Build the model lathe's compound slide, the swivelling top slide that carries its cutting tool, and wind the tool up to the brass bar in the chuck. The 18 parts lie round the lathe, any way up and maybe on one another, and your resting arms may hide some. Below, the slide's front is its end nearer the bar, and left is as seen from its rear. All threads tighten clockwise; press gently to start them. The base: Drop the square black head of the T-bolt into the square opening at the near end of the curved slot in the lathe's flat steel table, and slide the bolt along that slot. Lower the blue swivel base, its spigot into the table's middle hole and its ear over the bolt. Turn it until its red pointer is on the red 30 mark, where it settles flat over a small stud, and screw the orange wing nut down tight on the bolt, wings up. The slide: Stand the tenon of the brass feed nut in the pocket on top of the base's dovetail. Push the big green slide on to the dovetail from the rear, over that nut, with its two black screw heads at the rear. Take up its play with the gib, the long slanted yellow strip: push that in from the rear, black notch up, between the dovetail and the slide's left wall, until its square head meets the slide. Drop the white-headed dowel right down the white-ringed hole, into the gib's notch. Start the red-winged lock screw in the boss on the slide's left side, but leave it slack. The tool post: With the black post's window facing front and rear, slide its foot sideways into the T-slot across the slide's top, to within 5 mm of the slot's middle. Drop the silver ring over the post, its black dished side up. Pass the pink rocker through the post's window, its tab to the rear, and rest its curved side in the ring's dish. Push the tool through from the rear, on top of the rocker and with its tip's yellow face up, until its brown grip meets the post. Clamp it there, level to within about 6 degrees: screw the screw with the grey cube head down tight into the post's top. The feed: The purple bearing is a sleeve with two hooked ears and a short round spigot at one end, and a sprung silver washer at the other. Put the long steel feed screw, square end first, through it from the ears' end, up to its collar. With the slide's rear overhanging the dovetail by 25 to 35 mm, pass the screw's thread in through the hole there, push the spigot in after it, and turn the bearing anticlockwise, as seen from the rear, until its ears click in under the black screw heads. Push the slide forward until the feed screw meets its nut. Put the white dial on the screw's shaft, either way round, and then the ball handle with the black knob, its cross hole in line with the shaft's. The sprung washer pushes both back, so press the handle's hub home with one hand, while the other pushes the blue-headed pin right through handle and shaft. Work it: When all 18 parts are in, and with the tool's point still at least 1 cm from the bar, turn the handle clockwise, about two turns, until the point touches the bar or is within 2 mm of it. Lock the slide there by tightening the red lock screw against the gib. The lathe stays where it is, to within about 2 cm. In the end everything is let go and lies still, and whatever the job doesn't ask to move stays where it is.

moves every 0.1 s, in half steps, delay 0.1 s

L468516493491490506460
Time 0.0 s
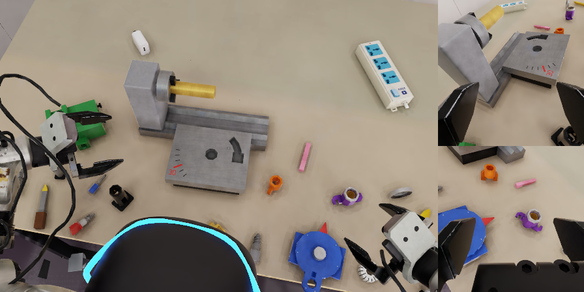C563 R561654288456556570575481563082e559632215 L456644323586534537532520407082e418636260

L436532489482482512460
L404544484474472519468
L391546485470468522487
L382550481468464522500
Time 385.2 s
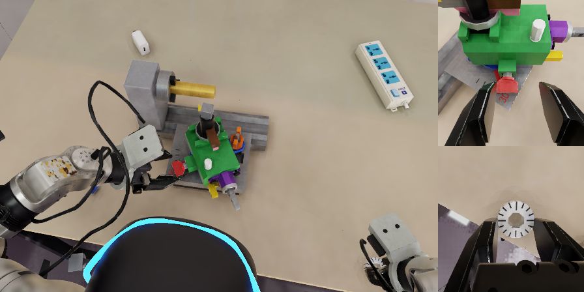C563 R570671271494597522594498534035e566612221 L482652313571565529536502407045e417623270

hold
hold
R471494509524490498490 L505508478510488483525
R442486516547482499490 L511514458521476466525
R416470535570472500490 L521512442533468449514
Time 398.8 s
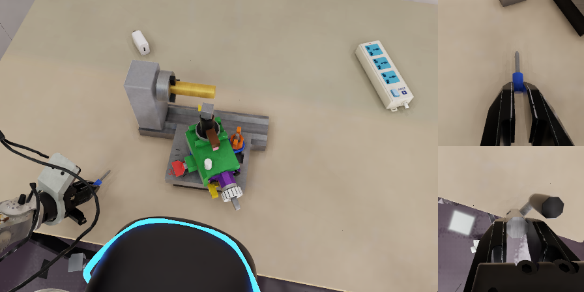C563 R592662260501595531599493516020e563595219 L442669311546568557582492443010e409614248

R345458506569460498490 L620470451466536463491
R346462510569460498490 L618474445463536464491
R348472518569458496490 L618478441461536464491
R352476517568460494490 L614482436459536465491
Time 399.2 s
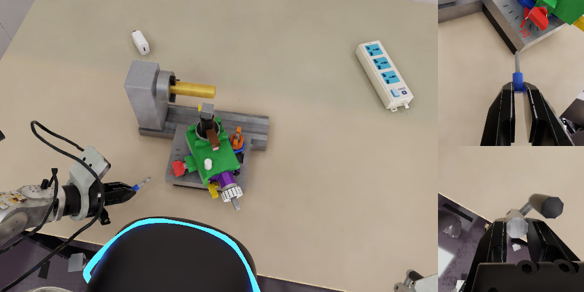C563 R570653261496574567593478530020e555589202 L464662305570562534563466430010e410614255

R352484519569460496490 L612486434457536465491
R354486516567462496490 L609488433457538467491
R354496518563462497490 L591490443463532474491
R355506520561464498490e518608500 L572494450469526481491
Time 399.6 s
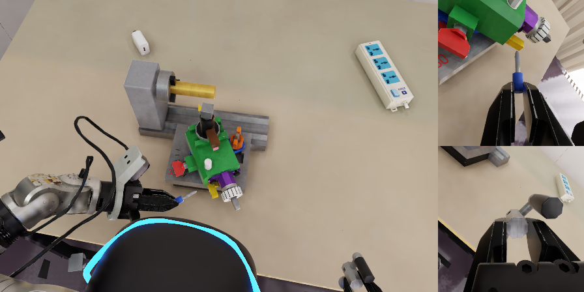C563 R548648267483539591582455535020e554598197 L485656297588548506537441428010e413622264

R359524530557464497490e504648501 L538500468479516491491
R363542537553466498490 L517500484491508496491
R369560544544464496490 L502500493
R374566549541464492490 L503496495e503514497
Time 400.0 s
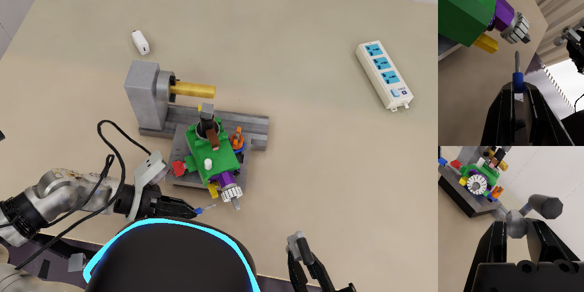C563 R527647278467498594574437524020e554623199 L491656293590543494528432432010e417627268

R401554540525472492490 L503496495e503514497
R430538533511480495490 L501498496
R464520513501488498490
R480508501498492500490
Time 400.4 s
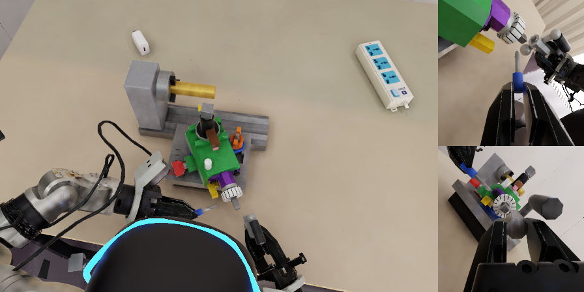C563 R513654287454483587567429522020e548643210 L492655292591542493526431433010e417629268

R489502488
R491496490
R491496490
R491496490
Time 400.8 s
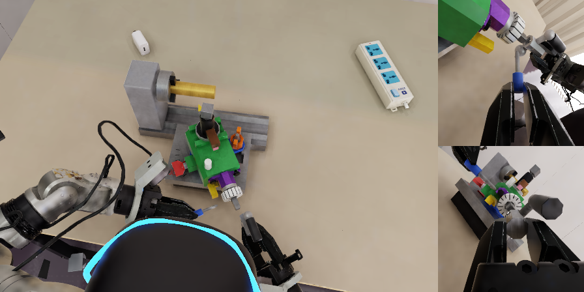C563 R512656288453484587566429523020e548644211 L492655292591542493526431432010e417629268

R494494491
R497496495
hold
hold
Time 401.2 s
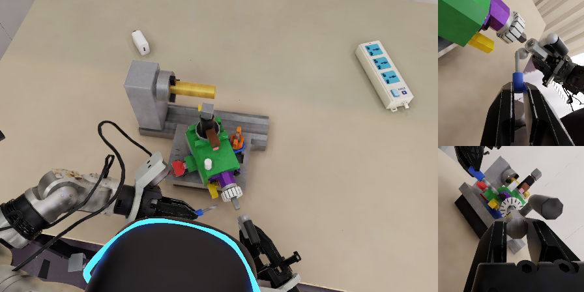C563 R511655287452484586567430525020e548643211 L492655292591542493526431432010e417629268

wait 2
R496500509501500504490
R494498516502500508490
R494498516502500508490
R497500513501500506490
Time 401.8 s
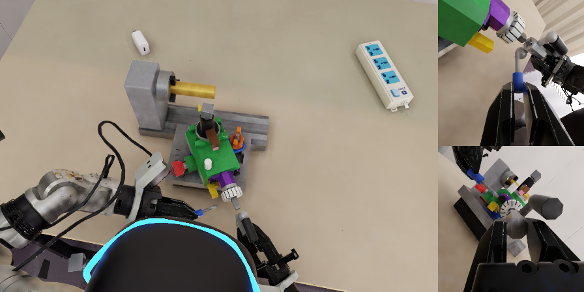C563 R510655288452482586568431524020e548644212 L492655292591542493526431432010e417629268

R499500513501500506490
R498498511
R498498511
R498498509
